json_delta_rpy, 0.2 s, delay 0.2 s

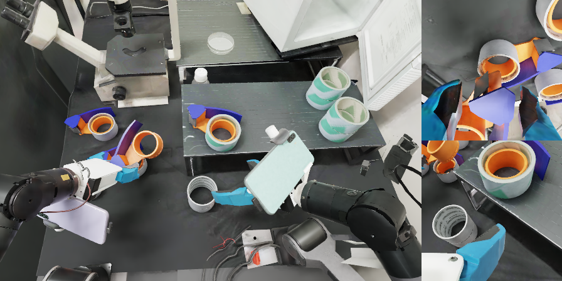R 157 -119 175, 55 45 -70, 56 -82 -9, 113. L 258 158 122, 45 -22 -87, 47 88 2, 57. Camera -3 5 714, 45 -14 -88, -18 -98 7

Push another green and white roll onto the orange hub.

{"right": {"position": {"x": 15.5, "y": -46.5, "z": 18.8}, "rotation": {"roll": -1.0, "pitch": -2.0, "yaw": -12.0}}, "left": {"grip": 0.17}}
